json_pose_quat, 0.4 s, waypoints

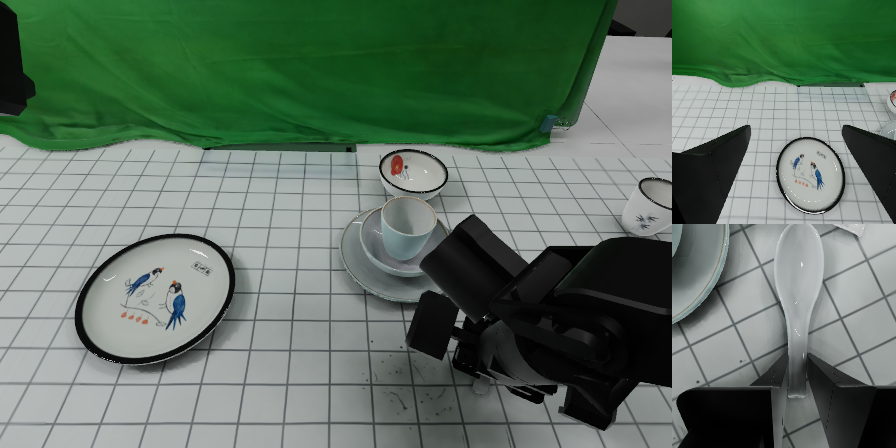R 261 -155 16, 30 -15 -94, -43 -90 0, 13. L 356 303 287, 77 1 -64, 1 -100 1, 84. Camera 96 35 426, 68 -4 -74, -2 -100 3
{"right": {"position": [0.261, -0.155, 0.016], "rotation": [0.040, 0.960, -0.219, 0.168], "gripper": 0.013}, "left": {"position": [0.356, 0.303, 0.287], "rotation": [0.001, 0.904, 0.008, 0.427], "gripper": 0.084}}

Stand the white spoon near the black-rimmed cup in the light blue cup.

{"right": {"position": [0.264, -0.152, 0.062], "rotation": [0.030, 0.957, -0.233, 0.168], "gripper": 0.000}}
